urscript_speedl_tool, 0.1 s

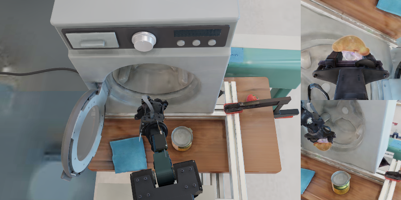R -67 770 328, -13 83 55, -92 11 -39, 37. Camera 923, -8 91 41, 100 9 0

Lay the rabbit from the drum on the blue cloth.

speedl(in_tool([0.051, 0.073, 0.004, 0.04, -0.15, -0.16]), a=5)
rq_move(171)
